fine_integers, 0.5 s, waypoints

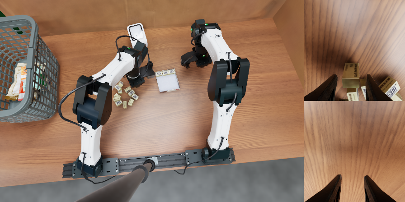R 446 -295 68, 2 -27 -96, 100 10 -1, 27. L 384 48 41, 0 1 -100, -94 -35 0, 35. Camera 20 -10 824, 32 -2 -95, -9 -100 -1
44617,-29495,6760,19692,21762,-2796,2743,38445,4834,4104,-25734,17888,80,3463

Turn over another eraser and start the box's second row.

44602,-29495,6733,19722,21724,-2808,2692,38287,4945,3891,-25848,17796,156,3460
